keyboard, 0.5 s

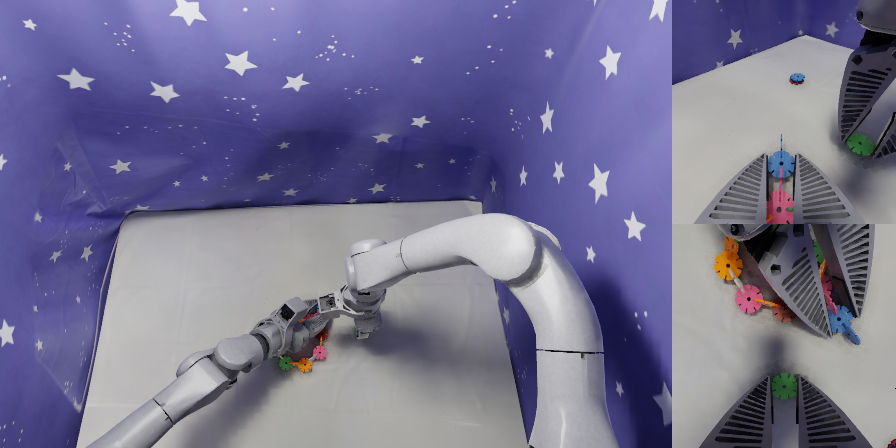R 60 1247 388, 0 100 0, -15 0 99, 29. L -30 1261 438, 53 64 55, 72 0 -70, 31. Camera 1281, 0 88 47, 100 0 0

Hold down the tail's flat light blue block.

R> d34 r7 w70 x2 L> x3
